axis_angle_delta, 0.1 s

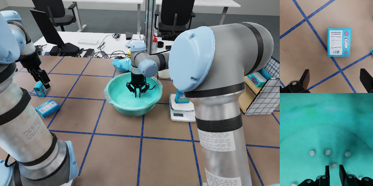R 579 37 32, -1 0 -100, -2 -100 0, 21. L 450 493 184, 0 0 -100, 54 84 0, 87. Camera -111 -18 674, 74 5 -67, 7 -100 1

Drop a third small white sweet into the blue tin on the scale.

right position: 0.0 -0.1 -1.5; gripper: 2.1
left position: 0.0 0.0 0.0; gripper: 8.8
